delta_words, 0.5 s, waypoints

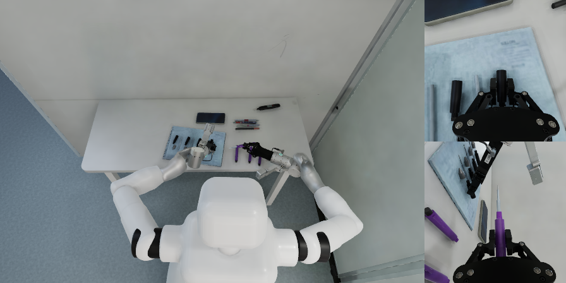R 175 1072 660, -88 9 47, -2 -99 14, 14. L 2 1155 729, 26 64 72, 94 0 -34, 14. Camera 1179, 1 84 54, 100 -1 0

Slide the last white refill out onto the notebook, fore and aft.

R tipaway 0 close 14 L right 7 up 56 near 24 cw 19 open 9
